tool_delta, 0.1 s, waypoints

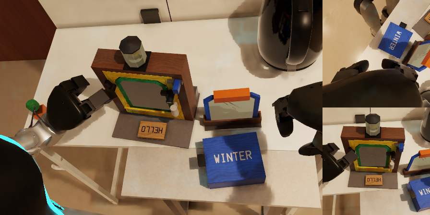R 118 520 209, -30 93 -19, -49 2 87, 26, tips -30 66 127, -26 99 122, -56 44 54. L -229 563 359, 62 46 64, 69 -71 -15, 27, tips 7 67 131, 3 101 133, 43 41 59. Camera 708, -17 86 48, 98 20 0

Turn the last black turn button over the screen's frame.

R499499500500499499507t500501500i500499500m500500500 L499500511500499500506t500500500i500499500
